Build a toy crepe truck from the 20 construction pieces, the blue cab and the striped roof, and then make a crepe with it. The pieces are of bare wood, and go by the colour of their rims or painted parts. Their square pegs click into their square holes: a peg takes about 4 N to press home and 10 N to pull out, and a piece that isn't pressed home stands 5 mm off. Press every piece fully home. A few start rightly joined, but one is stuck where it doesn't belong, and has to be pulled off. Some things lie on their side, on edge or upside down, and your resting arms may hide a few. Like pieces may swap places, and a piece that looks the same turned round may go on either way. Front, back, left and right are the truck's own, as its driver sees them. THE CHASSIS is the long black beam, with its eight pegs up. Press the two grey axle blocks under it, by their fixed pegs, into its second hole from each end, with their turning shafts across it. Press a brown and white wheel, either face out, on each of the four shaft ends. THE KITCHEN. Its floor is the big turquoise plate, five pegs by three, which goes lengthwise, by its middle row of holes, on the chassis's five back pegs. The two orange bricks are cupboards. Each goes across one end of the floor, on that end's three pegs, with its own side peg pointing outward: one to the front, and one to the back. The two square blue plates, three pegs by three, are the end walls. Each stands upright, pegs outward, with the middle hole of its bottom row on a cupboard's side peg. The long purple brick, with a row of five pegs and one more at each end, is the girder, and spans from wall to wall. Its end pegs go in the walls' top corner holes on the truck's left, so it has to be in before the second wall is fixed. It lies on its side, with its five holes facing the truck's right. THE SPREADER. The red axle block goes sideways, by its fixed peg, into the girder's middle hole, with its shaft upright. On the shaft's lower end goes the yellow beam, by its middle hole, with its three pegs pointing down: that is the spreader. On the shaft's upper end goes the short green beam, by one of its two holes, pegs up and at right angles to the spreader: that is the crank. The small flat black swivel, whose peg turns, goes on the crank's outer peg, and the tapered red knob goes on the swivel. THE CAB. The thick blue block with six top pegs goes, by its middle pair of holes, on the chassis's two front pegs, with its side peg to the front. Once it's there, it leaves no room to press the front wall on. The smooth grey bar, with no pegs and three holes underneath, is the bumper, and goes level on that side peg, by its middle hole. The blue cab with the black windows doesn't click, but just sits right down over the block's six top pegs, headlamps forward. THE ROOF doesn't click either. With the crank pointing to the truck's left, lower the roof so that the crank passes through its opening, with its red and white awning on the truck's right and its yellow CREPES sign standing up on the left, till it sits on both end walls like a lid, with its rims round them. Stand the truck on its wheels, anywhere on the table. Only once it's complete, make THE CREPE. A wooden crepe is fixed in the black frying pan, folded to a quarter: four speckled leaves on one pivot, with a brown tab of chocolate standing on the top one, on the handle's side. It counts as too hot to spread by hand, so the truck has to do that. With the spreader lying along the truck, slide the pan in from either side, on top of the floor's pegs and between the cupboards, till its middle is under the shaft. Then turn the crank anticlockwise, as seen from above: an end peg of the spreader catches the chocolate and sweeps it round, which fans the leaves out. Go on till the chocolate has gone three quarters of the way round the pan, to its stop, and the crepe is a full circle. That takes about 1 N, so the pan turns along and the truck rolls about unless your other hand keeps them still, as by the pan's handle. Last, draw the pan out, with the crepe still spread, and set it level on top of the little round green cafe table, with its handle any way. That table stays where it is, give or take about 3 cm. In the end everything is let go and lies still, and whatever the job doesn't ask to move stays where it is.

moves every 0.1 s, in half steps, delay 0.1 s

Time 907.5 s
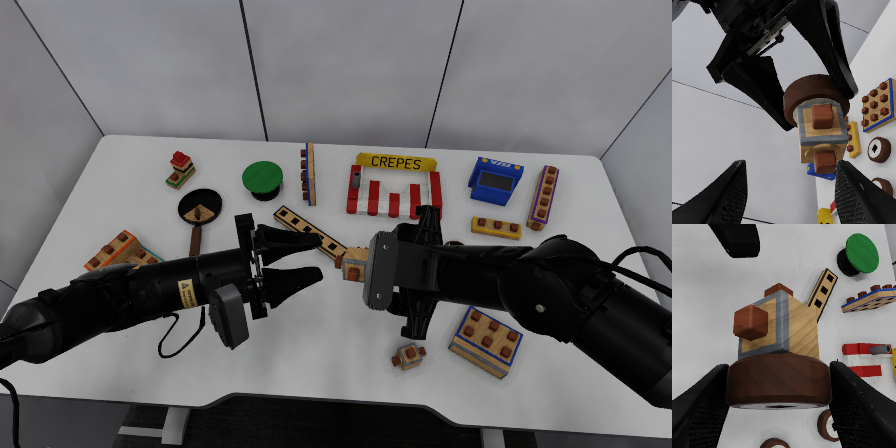C556 R509615309449573546512453587051 L497607309596510527500594466046

R520522529504488474490 L462500557490468505500
R526526530504486470490 L458496561490464501500
R531530536505484465490 L453492566490462499500
R526526530504488470490 L460490555492468499500
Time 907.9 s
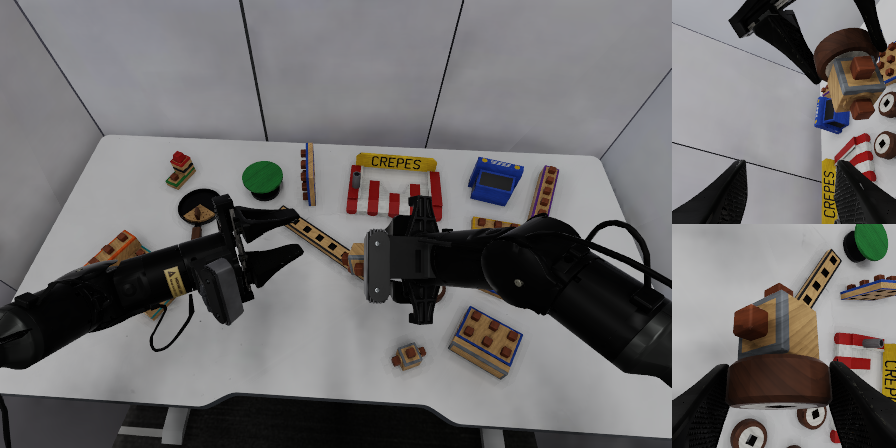C556 R512619314457578544498450586051 L490606319589513544505593463046

R529530534506486467490 L452488558490464499500
R531532538505484464490 L444486560490460497500
R528526532506488469490 L454488550490468499500
R531528536506486467490 L446488550490466497500
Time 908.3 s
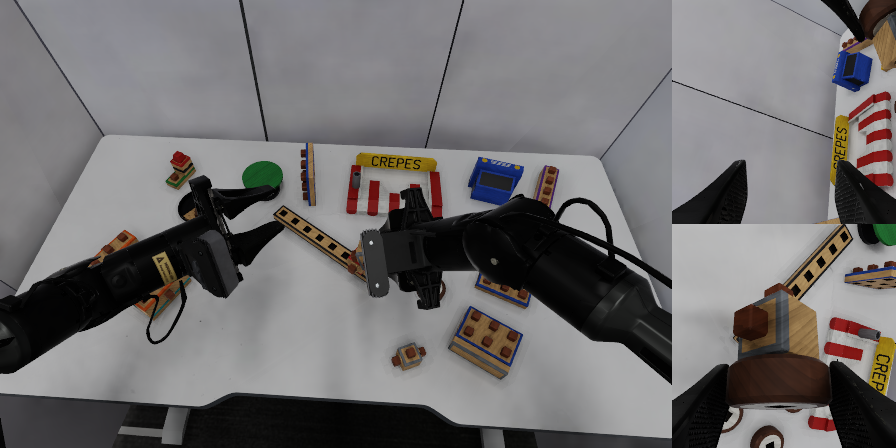C556 R515623320466583544482449584051 L483605328579514559513591461046

R533530540507484463490 L438488551488462495500
R526522532506488469490 L449490542490468495500
R531526534505486465490 L441490541490466495500
R533528540505486462490 L433488541487462493500
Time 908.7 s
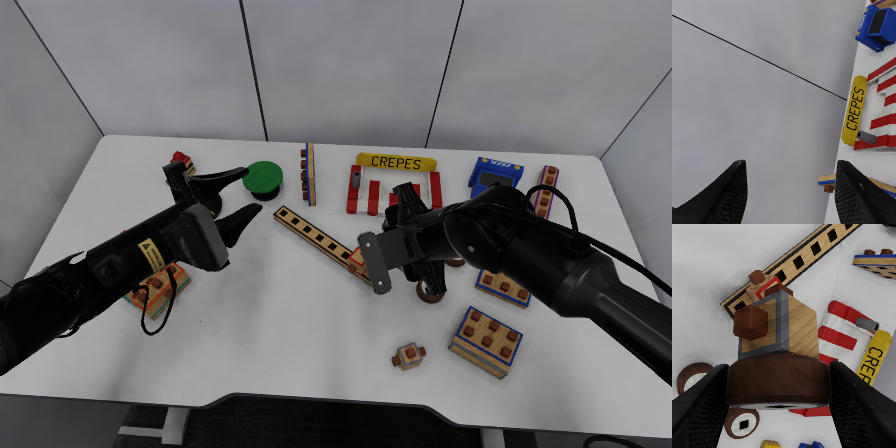C556 R518628325476586545467449580051 L474604335568517572522589459046

R526522530504488470490 L446490534490470495500
R531526534506486467490 L440490531487468491500
R535528539505484464490 L430492531487464489500
R538532547507482455490 L416490530483456487500
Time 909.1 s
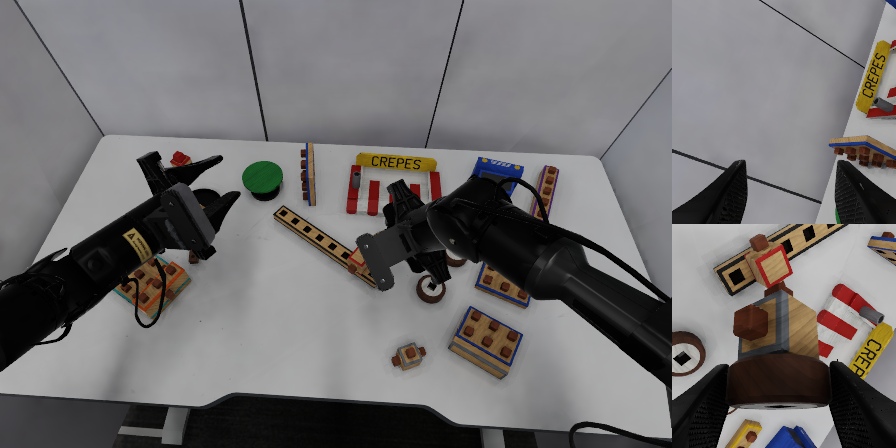C556 R521632330486588546453454575051 L465603341555519581532585458046

R542536551508482451490 L410492529481454485500
R542534551508480451490 L409494521481454485500
R540532551508480451490 L409498515481454483500
R538530551508478451490 L412500507481454481500
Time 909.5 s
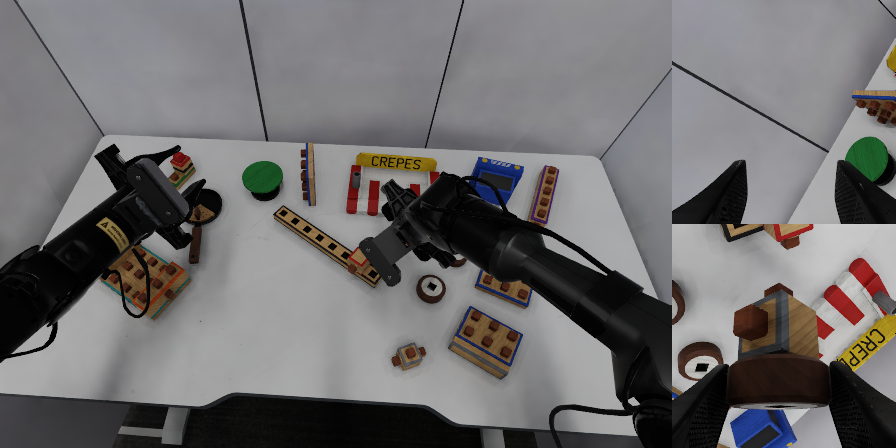C556 R527639338501587549435464567051 L450602345536524590548579460046

R540530553510480451490 L414502500479456482500
R542530553510480451490 L417504492479458482500
R542530553510480451490 L421504488478460480500
R536526551511480455490 L426508481478460478500
